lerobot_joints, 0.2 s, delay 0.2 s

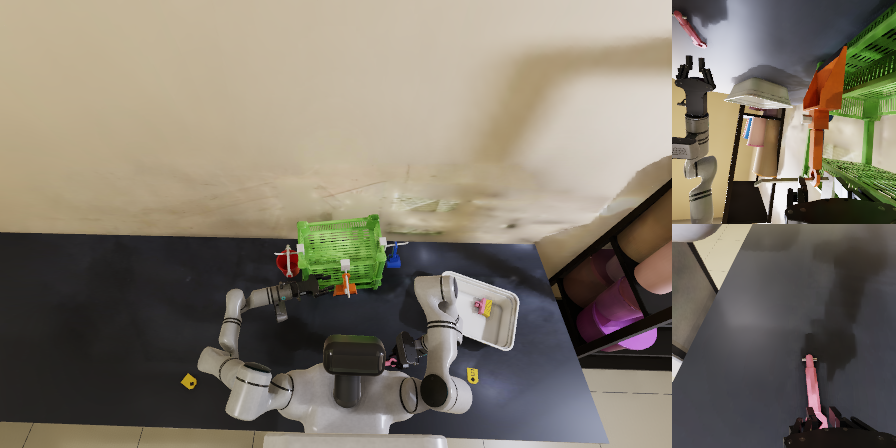R joints 91 84 111 -110 94 -49 -28, 168 -178 58, -7 45 -89, 99 16 0, 22. L joints -20 -99 94 60 52 74 92, 384 68 248, 29 -95 -8, 94 30 -14, 39. Camera -126 14 1422, 54 2 -84, 3 -100 -1
{"right_j1.pos": 90.8, "right_j2.pos": 84.0, "right_j3.pos": 111.3, "right_j4.pos": -110.2, "right_j5.pos": 93.6, "right_j6.pos": -49.2, "right_j7.pos": -28.1, "right_grip.pos": 35, "left_j1.pos": -20.0, "left_j2.pos": -98.7, "left_j3.pos": 93.6, "left_j4.pos": 60.2, "left_j5.pos": 52.1, "left_j6.pos": 73.9, "left_j7.pos": 92.1, "left_grip.pos": 61}

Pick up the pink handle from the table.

{"right_j1.pos": 87.7, "right_j2.pos": 87.2, "right_j3.pos": 113.9, "right_j4.pos": -108.3, "right_j5.pos": 98.5, "right_j6.pos": -48.5, "right_j7.pos": -31.7, "right_grip.pos": 60, "left_j1.pos": -20.0, "left_j2.pos": -98.7, "left_j3.pos": 93.6, "left_j4.pos": 60.2, "left_j5.pos": 52.1, "left_j6.pos": 73.9, "left_j7.pos": 92.1, "left_grip.pos": 62}
